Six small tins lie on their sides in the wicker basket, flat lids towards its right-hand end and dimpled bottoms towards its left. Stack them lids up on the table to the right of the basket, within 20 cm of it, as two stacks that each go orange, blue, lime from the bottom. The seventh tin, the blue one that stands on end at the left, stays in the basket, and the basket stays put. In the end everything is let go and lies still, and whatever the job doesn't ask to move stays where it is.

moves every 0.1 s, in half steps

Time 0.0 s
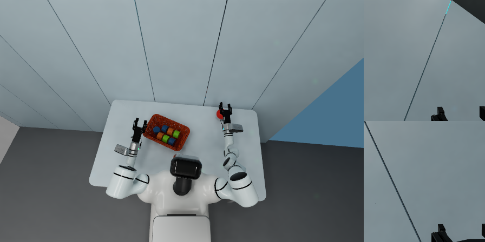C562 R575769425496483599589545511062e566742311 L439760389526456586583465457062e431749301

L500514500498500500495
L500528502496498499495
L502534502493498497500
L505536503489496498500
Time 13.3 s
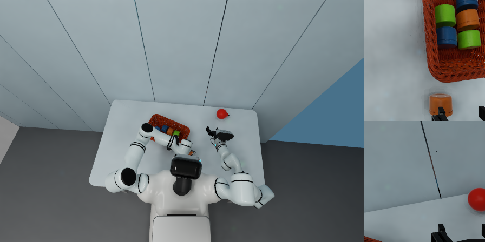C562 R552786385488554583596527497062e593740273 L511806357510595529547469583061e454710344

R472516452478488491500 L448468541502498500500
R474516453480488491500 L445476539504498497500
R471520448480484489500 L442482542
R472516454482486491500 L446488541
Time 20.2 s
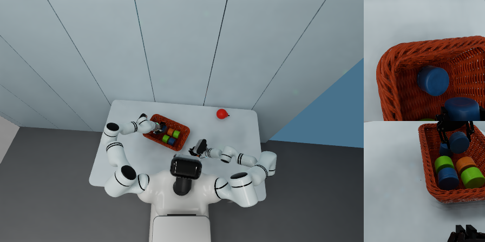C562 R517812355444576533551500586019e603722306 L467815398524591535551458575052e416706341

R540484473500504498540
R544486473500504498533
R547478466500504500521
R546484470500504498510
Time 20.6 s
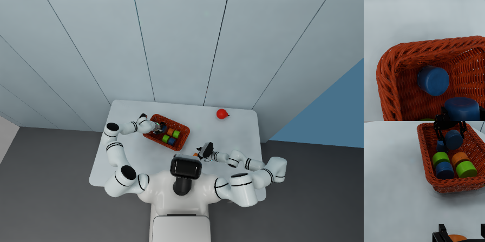C562 R526809350446577535554500584060e610718298 L467815398524591535551458575052e416706341

R544488473
R540488471500502500500
R540492473
R524496484
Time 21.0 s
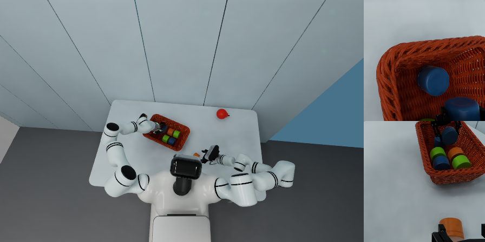C562 R533807345447577535555500583061e614713292 L467815398524591535551458575052e416706341

R518496487500502500500
R516494485
R518496485
R514496488500502500500
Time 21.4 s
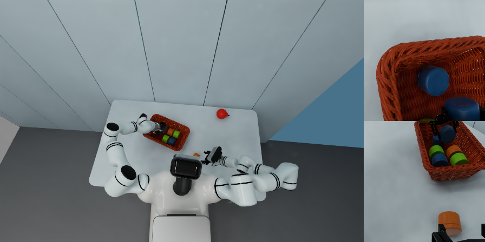C562 R536806343447577536556500583061e616710289 L467815398524591535551458575052e416706341

R511498490
R511498490
R511496490
R512496488
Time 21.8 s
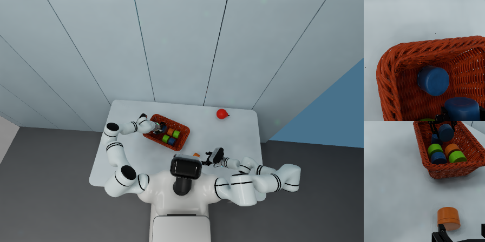C562 R538806341447577536557500582061e617709287 L467815398524591535551458575052e416706341

R507498493
R503500495
hold
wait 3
R484522513502506500500
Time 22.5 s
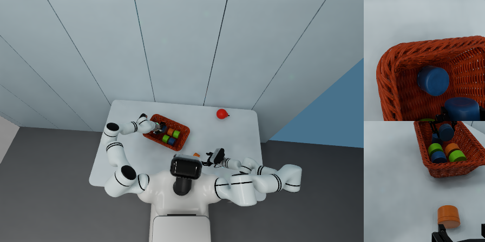C562 R539806341448577537557500582061e616709287 L467815398524591535551458575052e416706341

R466542526502512500500
R458546519498514502500
R455546519498508502500
R456552527
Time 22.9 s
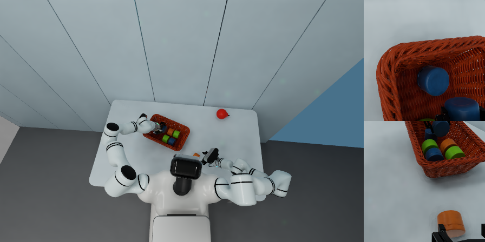C562 R533815346451577541563499578061e610723284 L467815398524591535551458575052e416706341

R461540524
R469534519
R474536516
R482536513
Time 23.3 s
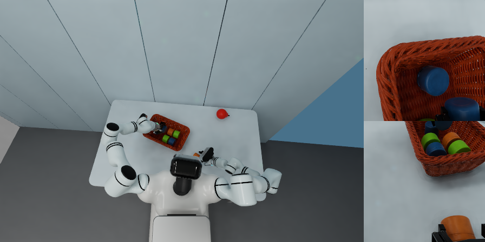C562 R528823350451577541563499578061e604730288 L467815398524591535551458575052e416706341

R483532509
R490528504
R492522501
R494514501
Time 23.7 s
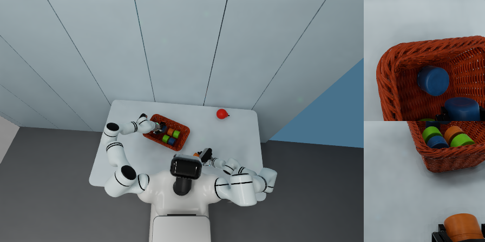C562 R527829350450577541563500578061e601733289 L467815398524591535551458575052e416706341

R494508501
R496504503500498500460
R496502503500498500460
R498500502500500500460
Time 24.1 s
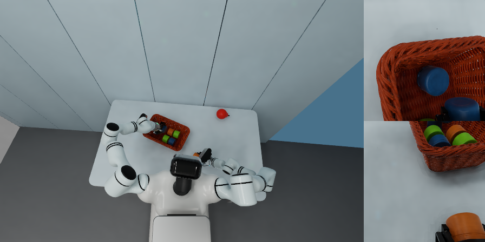C562 R526830350450577540562500578051e601733290 L467815398524591535551458575052e416706341

R500500502500500500460
R500482502500500500460
R500464500
R498434500
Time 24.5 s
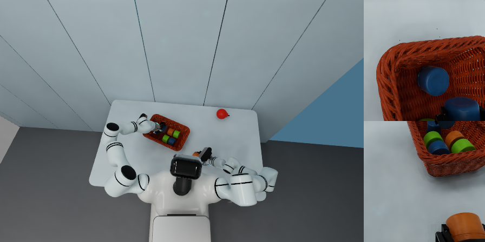C562 R526824350450577540562500578051e602731290 L467815398524591535551458575052e416706341

R502416498
R502444500
R506484497
R508504497
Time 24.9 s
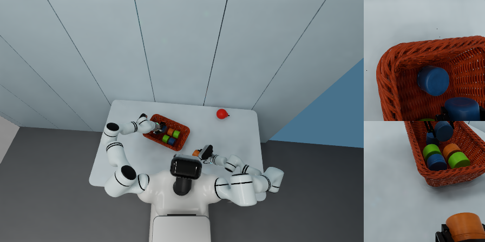C562 R526815351450577540562499578051e606727289 L467815398524591535551458575051e416706341

hold
hold
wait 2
R512500510507490491490
R524500521511478480490
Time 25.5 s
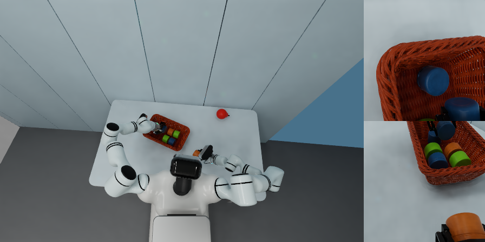C562 R527816351451578539558495581051e606726291 L467815398524591535551458575051e416706341

R533500529514472473490
R534498533516472473490
R534498533516472473490
R532500533516472473490
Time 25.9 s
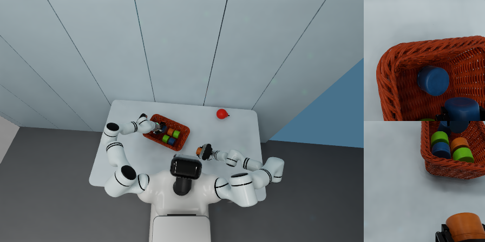C562 R533816356458582538539478590051e607720300 L467815398524591535551458575051e416706341

R532500535516472473490
R530498534516472473490
R530498536516472473490
R528498536516472473490
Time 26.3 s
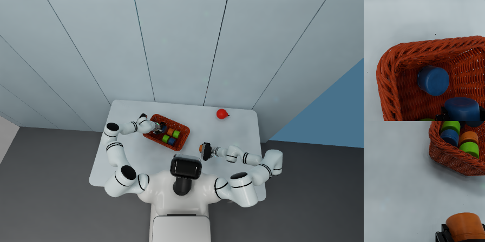C562 R539816362465585539515463592051e607716307 L467815398524591535551458575051e416705341

R528498538516474473490
R526498538514474475490
R524498539514472473490 L503474495
R523496541516472473490 L509448492498498500490
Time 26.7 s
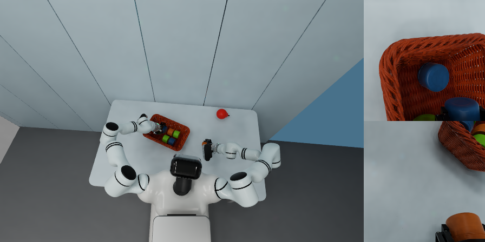C562 R544816368473587542489454588051e604712314 L468812396524591534551459576051e416703342

R521496541516472475490e490502512 L513434494
R520500539516472475490e491506508 L517436491
R517504530511478478490 L525444480500500502490
R513504528511478478490 L532446475
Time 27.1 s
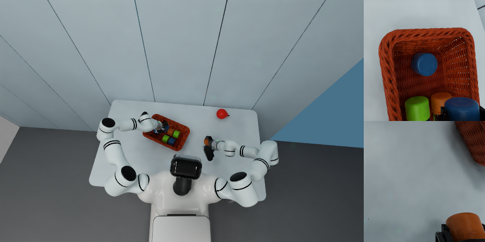C562 R549817375480587546465450579051e602712316 L473800392523591533550460577051e415695343

R507498529512482484490e492510503 L532456475500500502490
R506500525510484486490e495516497 L536466472
R509504521508486485490 L543472463498500502490
R512504522507484483490 L552472457
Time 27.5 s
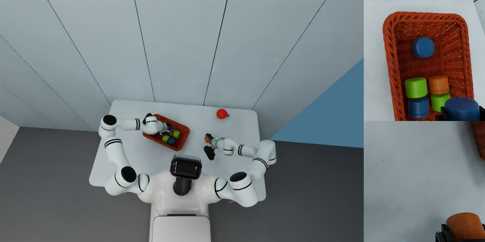C562 R551817380484585549450450571051e601713317 L481794385522592532549461578051e418691345

R503500516506488489490 L534482474
R501500520507488491490e497516492 L536492472
R502504522508484487490e495520493 L543496463500498502490
R509510519508486485490 L561494450
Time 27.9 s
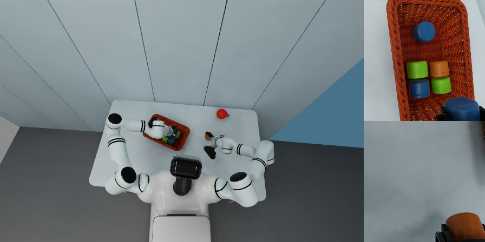C562 R552817384486584553439451562051e599715318 L490792378522592532549461578051e424692347

R504506512504490489490 L538496470498502502490
R501502518506488489490 L538504470
R502502524508484487490e491516497 L545510462
R502504526510482484490e489520496 L559514448
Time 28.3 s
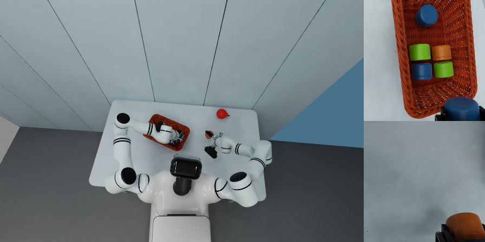C562 R553817389489582556428455553051e598717318 L498793371521593532549462579051e433694348

R500506512505492491490 L537510466
R498508512506488489490 L533518468498500502490
R498508525510482484490 L539530465
R498508525510482484490 L544530460
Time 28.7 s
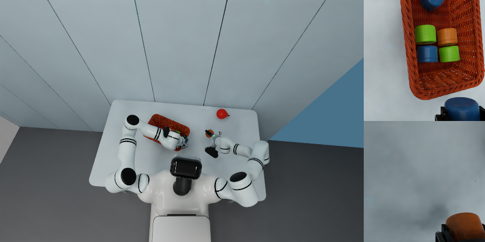C562 R553819392491580559420459544051e595719319 L506797364520593531549463579051e442699349

R490510528511478482490 L539538463498502502490
R489514532513474478490e475532496 L535548468498500502490
R489510522508484487490e482528491 L526534474e529536489
R489518510506486487490 L519534481498500500490
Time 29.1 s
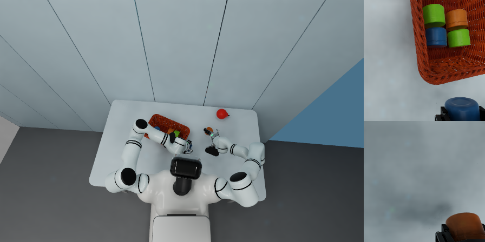C562 R552821397492577563410467529051e591724319 L513804358519593530549464579051e450706346

R490522514511476478490 L518546485498496502490
R488522516514472475490 L517556479
R485520510515472477490 L519552481496500499490
R490516502508484485490 L510530488
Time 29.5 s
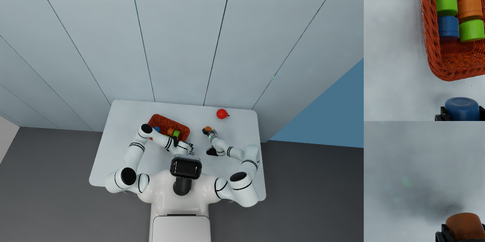C562 R551825400493572569402481510051e587729317 L515814356517594530548466580051e454712344

R492514499506484485490 L507526493496500501490
R492512501509480482490e488530476 L507530495
R496510501508484485490e491530471 L505526493
R497518492506488489490 L505522493498498498490
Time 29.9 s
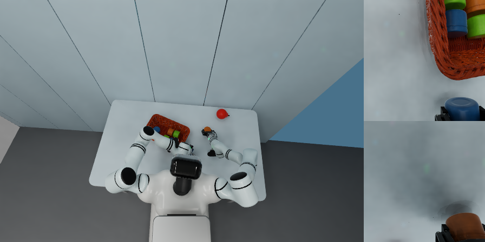C562 R550826401492569572400492497051e585733314 L516818355517594528548467581051e456715342

R495514497508484487490 L504520497
R497514496506486487490 L503518495
R497510496505490491490 L506514497498500500490
R497506496503494495490 L504514497
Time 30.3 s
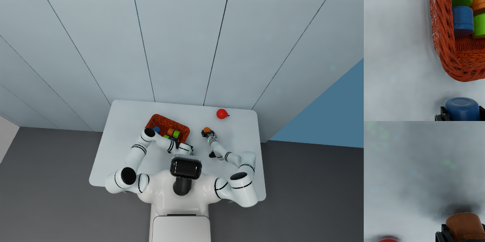C562 R550828401491566574401500488051e584735311 L516822355516595528548468582051e457717341

L504512497
L504514497498500500490
L504512499
L503508495
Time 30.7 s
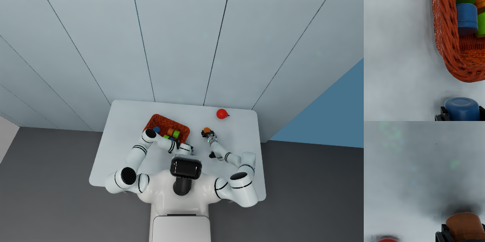C562 R550828401491566575401500488051e584736311 L516824355515595528548469582051e458718340

L503502495e505492503
Le505490503
L504498501
hold
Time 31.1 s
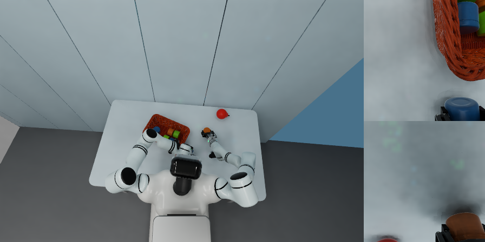C562 R550828400491566575401500488051e584736311 L516824355515595527548469582051e459717340

hold
hold
hold
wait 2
R500504500 L500510500496498501490
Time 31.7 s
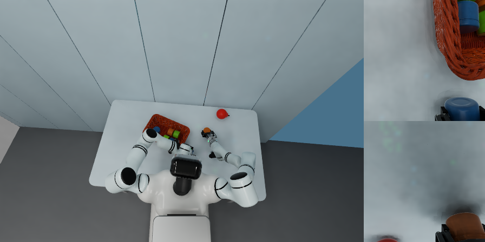C562 R550829401491566575401500488051e584736311 L516824355515595527548469582051e459717340

R498510500 L500520500494496501490
R498512500 L504520497
R498510498 L505516493
R498506498500500500514 L501512494
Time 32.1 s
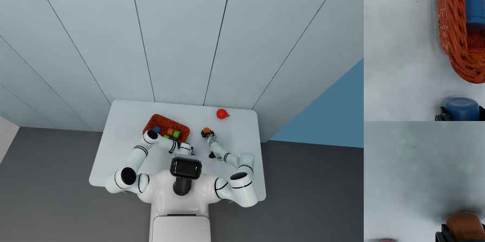C562 R549830401491566575401500488051e582737310 L516828355515596525546471584051e460719339

R500504498498500500512 L499510496
R499502496498500500510 L502506498
R500496500 L502504498e510494500
R500478498 L501504496500500500514e511492502
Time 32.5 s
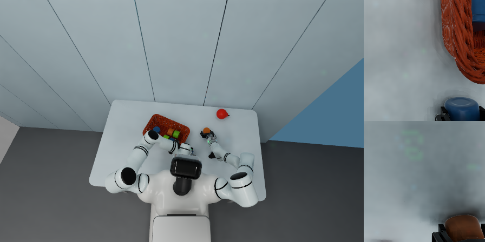C562 R549830400491566574401500488061e583736311 L516829355515596525546471584052e461719339

R503464495 L502500500500500500511
R505442493 L500498500500500500510
R509430492 L500498498
R508448497 L498498500
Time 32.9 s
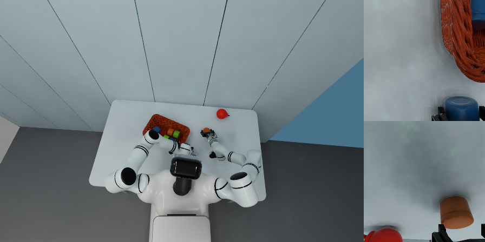C562 R549820398490566574401499488061e590730312 L516829355515596525546471584061e461718339

R510464496493512509500 L495482497
R506470489487522518500e521478503 L493468493
R501468484485526523500e522482498 L493446495
R506478475483526523500 L492432499
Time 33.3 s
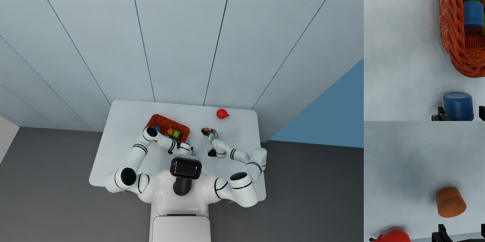C562 R549814396492571570401486503061e594726313 L516821352515596524546471584061e459714342

R504488477488516514500 L495446505
R505488481490516514500 L486448514501500504500
R502486473487522518500 L480438515497500507500
R502490477490516514500 L484450515
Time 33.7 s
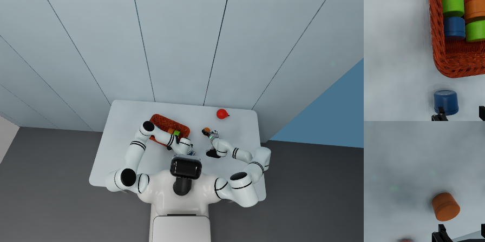C562 R549811391492576565405475517061e597724313 L514810354513596523547473584061e456706345

R502494477490516514500 L472462525498498502496
R501494471487520518500 L456464531497498505500
R498494474488516516500 L457466537497496505500
R501496471486520516500 L453474536497498505500
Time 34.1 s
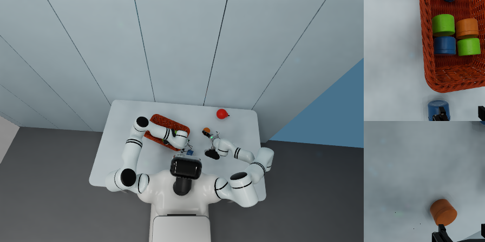C562 R549810387491579560411466531061e599723311 L507803360511597521548476584058e451700348

R499494466485526521500 L445478539495498505500
R498496476490516514500 L462486528
R498498472488514514500 L466490528496496503500
R497496466485522521500 L460492529495500505500
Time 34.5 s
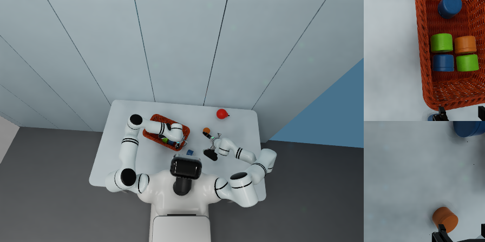C562 R548808382488583555422458547061e601722310 L498801366508598518549481585058e445697349

R492494461483526523500 L453492538495496505500
R493498459481526523500 L458492531495496505500
R491498459482526525500 L460494527495496505500
R492498461481528523500 L464496526493496505500
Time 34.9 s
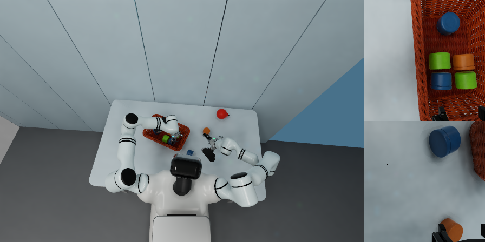C562 R546807375483586547441453566061e603722306 L490799372504599514549485586058e441695349

R489498459481528523500 L465498522493496507500
R485498460482526525500 L471498519495498507500
R487500459482526525500 L476500514495498505500
R486498462484526525500 L480500511493498505500
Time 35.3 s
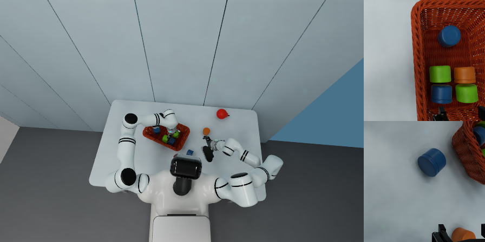C562 R543806368477588541465453581061e605723302 L485799377500599510548491587058e441695349

R482498460484526525500 L483500507493498505500
R482500460482526525500 L487500506493498505500
R480500461482526525500 L487500506493500507500
R478498463482526525500 L489500506493498507500
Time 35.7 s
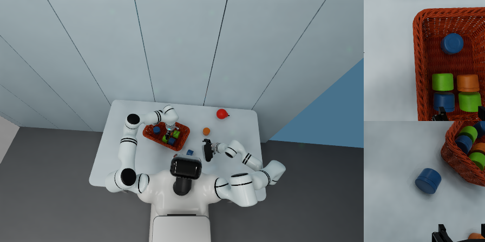C562 R540806361469588536490459591061e606725296 L481799379496600506548497588058e443696349

R474500462482526525500 L496498501
R474500464484526527500
R472500464484526527500 L501500496
R477500467484526525500e503504471 L501500496
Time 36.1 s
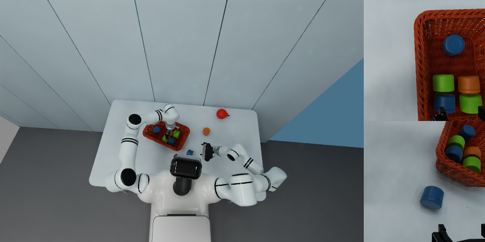C562 R535806355460585533515470594061e606727289 L481799379495600505547498588058e444696349

R482498479488514516500e504500485
R487498484488514516500
R488498486487520518500
R489502483490516514500
